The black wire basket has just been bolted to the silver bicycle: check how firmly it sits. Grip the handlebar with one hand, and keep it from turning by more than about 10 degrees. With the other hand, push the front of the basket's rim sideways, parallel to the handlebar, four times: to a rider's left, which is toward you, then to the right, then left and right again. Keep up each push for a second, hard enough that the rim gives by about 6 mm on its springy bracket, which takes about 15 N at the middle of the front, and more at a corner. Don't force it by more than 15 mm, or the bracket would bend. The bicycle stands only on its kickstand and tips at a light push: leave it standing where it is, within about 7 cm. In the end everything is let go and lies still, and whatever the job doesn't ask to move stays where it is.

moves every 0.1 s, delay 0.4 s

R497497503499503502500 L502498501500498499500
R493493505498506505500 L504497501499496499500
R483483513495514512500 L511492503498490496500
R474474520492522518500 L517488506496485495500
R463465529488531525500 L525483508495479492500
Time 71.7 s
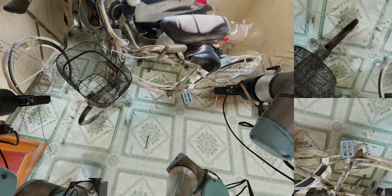C563 R580620321496587549400500492088 L401620308497587550400501494088

R454458536485537530500 L531480511494474491500
R447454541483542534500 L535479513493471489500
R443453544482545536500 L538479514492468489500
R440454547482546538500 L540481515492467488500
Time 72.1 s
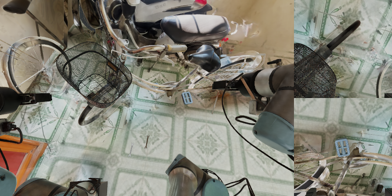C563 R577617324493588546400491502088 L403618309496588548401503487088

R437455548482547538500 L541483516492467488500
R438458548482546538500 L540485517493468489500
R438460547482545537500 L540487517493469489500
R445466543484540533500 L535490516494472490500
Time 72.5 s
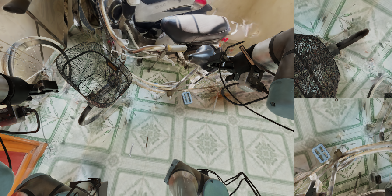C563 R565606333483591538412468536088 L411614311494591542407510464088

R451471538486535529500 L532493514494476491500
R462479529489526522500 L524495511495481493500
R472484522492520516500 L518497509496486495500
R482490514495512510500 L512498506498491497500
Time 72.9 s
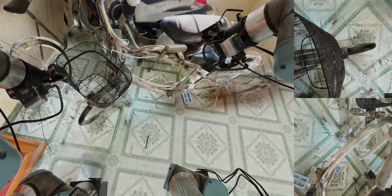C563 R551596345468588535446453570088 L420610315492594534421515440088

R489494509497507506500 L507499503499495498500
R494496505499504503500 L504499502
R497498503 L502499501
R499498501
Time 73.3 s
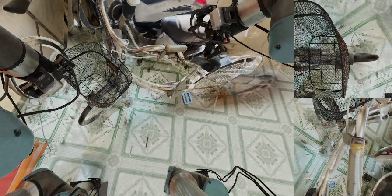C563 R541590352459584535475453585088 L427609318493596529434517427088

hold
hold
hold
hold
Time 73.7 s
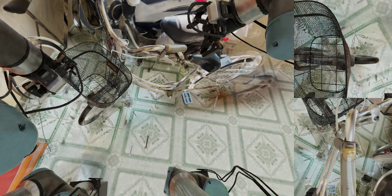C563 R539589354458583535481454587088 L428609319493596528436517425088

hold
R497505502 L500504501
R494510503 L500509502
R489519507500500500470 L501517504500500501460
R485528510499500500470 L500525507500500501460
R483533512499500500470 L500531508500500501460
R482536514 L499535510
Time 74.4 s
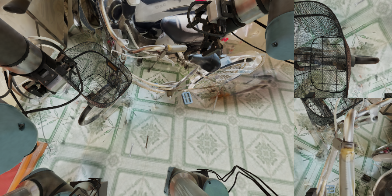C563 R539589354458583536481453586088 L428609319493596528436518425088

R483535514499499500483 L498535510500500500460
R485532513 L498533509500500500477
R488525510500500500488 L498528508500500500492
R491519507500500500488 L498524506500500500492
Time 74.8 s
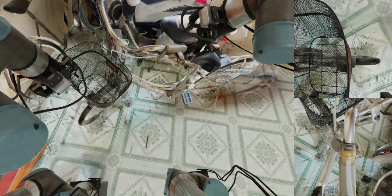C563 R536593356458583536481453586075 L429613320493596528436517425080

R495513504500500500460 L498518505500500500483
R497508502500500500460 L498513503500500500487
R500505501499500500460 L499508502500500500460
R501502500499500500460 L499504501500500500460
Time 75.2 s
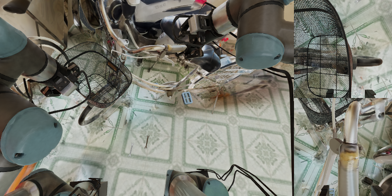C563 R532601359457583535481453586058 L428621323493596528436517425042

R501501500499500500467 L499502500500500501466
R500501500500500501473 L499500500500500501473
R500501501500500500473 L499500500500500501481
R500501501500500500473 L500498499
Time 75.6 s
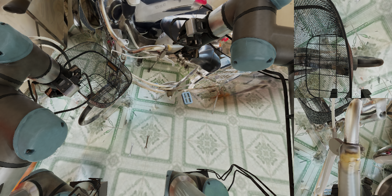C563 R531603360458583536481453586031 L428625324493596528437517425030

L499499499
L499499499
hold
hold
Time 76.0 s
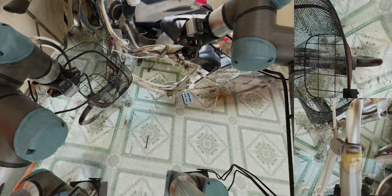C563 R531603360458583535481454586028 L428625323492596528436517425004

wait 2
L503500496
L507502493
L511504490
L514505487
L515505487
L515506487
L512504490
L509503494
R498500499 L507502496
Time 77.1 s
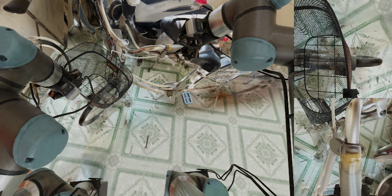C563 R531603360458583536481454586028 L429626321491596528437517425004

R498500499 L506502498
R498500499 L505501499
R498500499 L505501499
R498500499 L505501500
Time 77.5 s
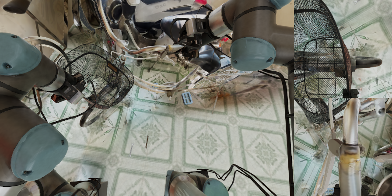C563 R531604360458583536481454586028 L431626319491595528437517424005

R498500499 L505501500
R498500499 L504501500
R498500499 L504501500
R498500499 L504501500
R498500499 L504501500
R498500499 L504501500
R498500499 L505501500
R498500499 L502500503
R498500499 L499499506
R498500499 L494497511
R498500499 L489495516
R498500498 L485494520
R498500498 L483493522
R499500498 L482493522
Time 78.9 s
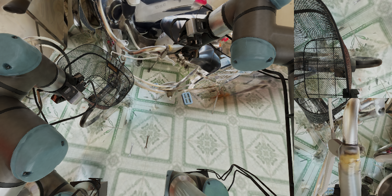C563 R531604360458584536481454586028 L431626319491596528437516424005

L482493521
L484495518
L487496515
R501502500 L490497511
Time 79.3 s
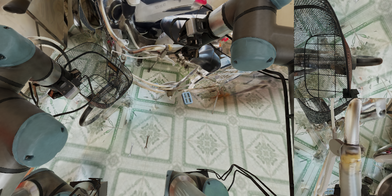C563 R531603360458583536481453586028 L428625322492596528436517425004

R502503501 L493498507
R502503501 L494499504
R503503501 L495499503
R503503501 L496499502
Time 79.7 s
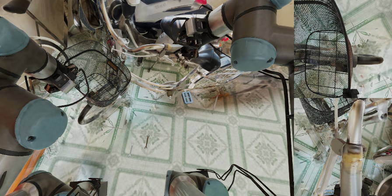C563 R530603360457583536481453586028 L425624327493596528436517425005

R503503501 L496500502
R503503501 L496500501
R503503501 L496500501
R503503501 L496500501
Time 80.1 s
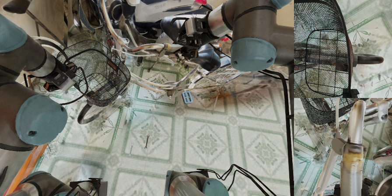C563 R530603359457583536481453586028 L424623328493596528436517425005

R503503501 L496500501
R503503501 L496500501
R503503501 L496500501
R503503501 L496500501
R503503501 L496500501
R503503501 L499501498
R503503501 L502502495
R503503501 L507504490
R503503501 L512506485
R503503501 L516508481
R503503501 L519509478
R502502501 L520509479
L520509480
L517508483
L515507486
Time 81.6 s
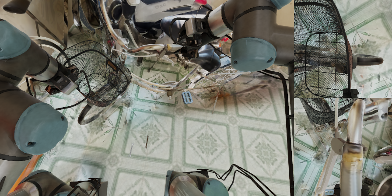C563 R531603359458583536481453586028 L426624325492596528436517425005

L511505490
R498500500 L509504494
R498500500 L507503496
R497500499 L505503498
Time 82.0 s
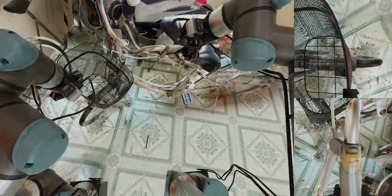C563 R531604360458584536481454587028 L430626320491595529437517425005

R497500499 L505502499
R497500499 L504502499
R497500499 L504502499
R497499499 L504502499
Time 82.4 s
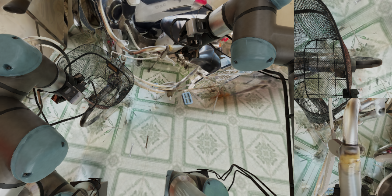C563 R532604360458584536481454587028 L432626319491595529437517424005

R497499499 L504502499
R497499499 L504502499
R497500499 L504502500
R497500499 L504502500
R497500499 L504502500
R497499499 L504502500
R497499499 L501501502
R497499499 L499500505
R497499499 L494498511
R497500499 L489496516
R497500499 L485494520
R498500499 L483493522
R499500499 L482494521
R499501499 L483494521
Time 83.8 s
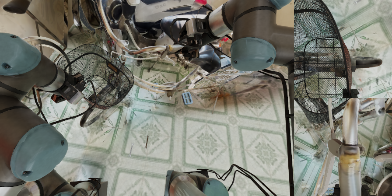C563 R531604360458584536481454586028 L431626319492596528437517425005

L484495517
L487496514
R501502500 L490497510
R502502500 L492498506
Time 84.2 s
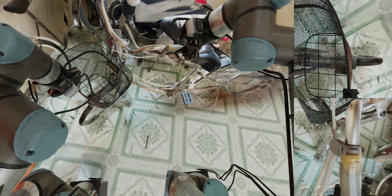C563 R531603360458583536481453586028 L427625324492596528436517425004

R502503500 L494499504
R502503501 L495499503
R502503501 L496500502
R503503501 L496500502
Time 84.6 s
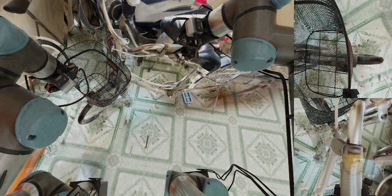C563 R530603360457583536481453586028 L425624327493596528436517425005

R503503501 L496500501
R503503501 L496500501
R503503501 L496500501
R503503501 L496500501
R503503501 L496500501
R503503501 L496500501
R503503501 L497500501
R503503501 L497500501
R503503501 L500501497
R503503501 L503503493
R503503501 L506504490
R503503501 L508505487
R503503501 L508505488499499500540
R503502501 L507504490499499500540
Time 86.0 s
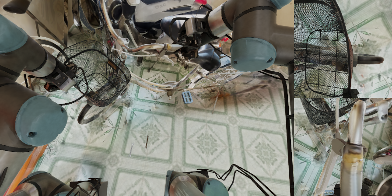C563 R530603360457583536481453586028 L425623328493596528436517425005

R502502501500500500540 L505503493499500500540
R502501501500500500540 L503502495499500500540
R502500501500500500540 L502494495500500500540
R501500500500500500540 L502487494500500500540
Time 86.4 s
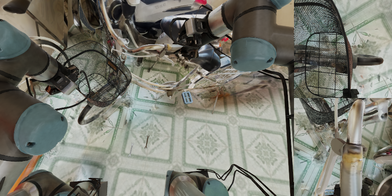C563 R530603359457583535481453586028 L426624325492596528436517425005

R504494497500500500540 L503470490500500500540
R507489495499500500539 L504454486500500500540
R515473488500500500524 L505444483500500500540
R521460482500500500521 L505438482500500500530
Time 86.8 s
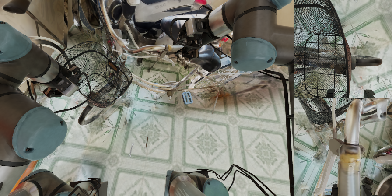C563 R531603360457583536481453586041 L427624324492596528437517425043

R526451478500500500516 L504446484500500500514
R528446476 L504456487
R524453479 L503472491
R520462483 L502483495
